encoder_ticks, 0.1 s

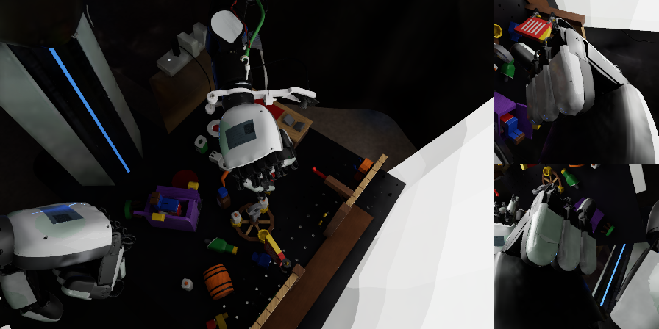R joints 33 -44 71 -156 85 34, 428 -282 214, -12 -14 -98, -30 -94 17, 61, tips 37 114 71, 39 29 79, 24 75 5, 40 72 -8, 55 71 -20. L joints 12 -72 57 83 19 12, 497 25 134, 17 -4 -98, 64 -75 14, 33, tips 18 -102 81, 17 -42 83, 14 -73 18, 31 -74 7, 48 -74 -3. Camera 628 -214 665, -28 38 -88, 80 59 0
2427,1546,2861,278,3010,2439,61,37,114,71,39,29,79,24,75,5,40,72,-8,55,71,-20,2189,1230,2694,2992,2261,2184,33,18,-102,81,17,-42,83,14,-73,18,31,-74,7,48,-74,-3

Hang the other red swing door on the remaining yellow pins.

2427,1546,2861,278,3010,2439,67,37,114,71,39,30,79,24,75,5,40,72,-8,55,71,-20,2182,1217,2674,2976,2377,2132,43,18,-102,81,17,-41,83,14,-73,18,31,-74,7,48,-74,-3
